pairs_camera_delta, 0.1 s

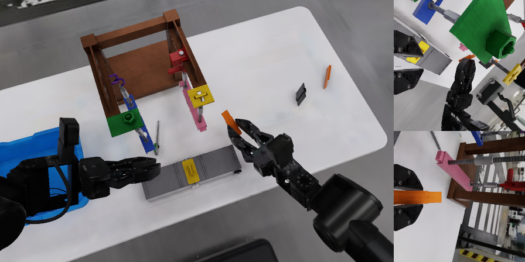R 105 -10 765, -53 -57 63, 79 -60 12, 22. L -102 83 651, 81 -9 57, 56 38 -74, 18. Camera 817, 0 -35 -94

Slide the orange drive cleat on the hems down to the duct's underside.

R: position x=-26 y=+22 z=-13 rotation rx=+3.9 ry=-2.3 rz=-3.9 grip=-22 | L: position x=+0 y=+0 z=+0 rotation rx=+0.1 ry=+0.1 rz=+0.1 grip=-1
